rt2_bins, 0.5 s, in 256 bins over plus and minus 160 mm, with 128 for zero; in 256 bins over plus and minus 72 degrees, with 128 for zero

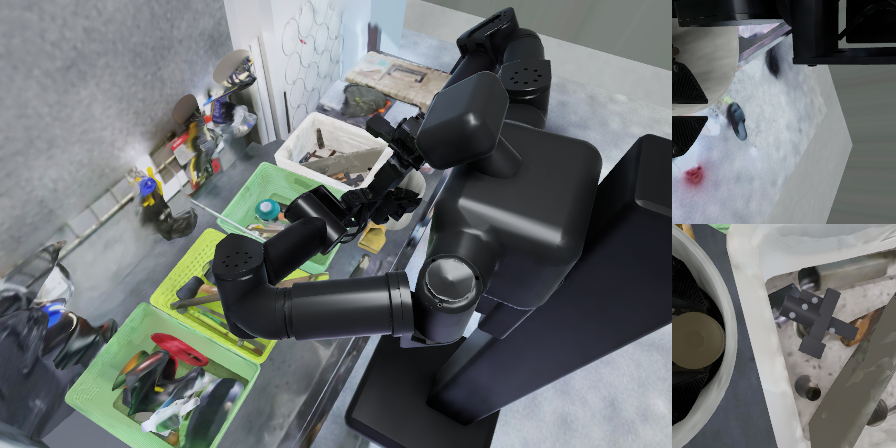R 240 -196 93, 20 -5 -98, -26 -97 -1, 49. L 150 -154 152, -44 -77 -46, -83 55 -11, 9. Camera 28 504 998, 26 -48 -83, -88 -48 0

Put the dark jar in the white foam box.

0 129 129 122 128 127 128 239 128 128 128 128 128 128 255
